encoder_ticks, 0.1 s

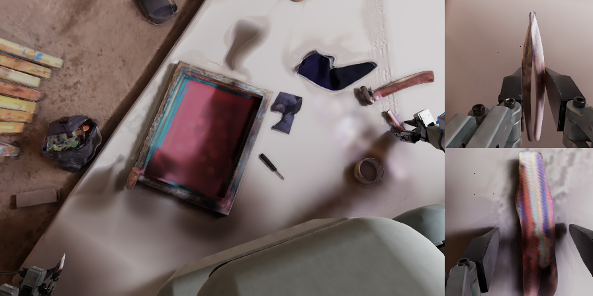R joints -70 41 28 30 22 7 -45, 253 -669 14, 50 10 -86, 21 -98 1, 61. L joints 119 -34 -48 -78 -22 -1 39, 162 547 102, 33 -24 -91, -59 -81 0, 18. Camera 129 35 1206, 21 -7 -98, -32 -95 0
1249,2520,2365,2390,2299,2125,1532,61,3406,1663,1506,1160,1800,2036,2492,18

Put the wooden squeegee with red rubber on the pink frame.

1249,2520,2365,2390,2299,2125,1532,57,3407,1663,1506,1160,1800,2036,2492,0
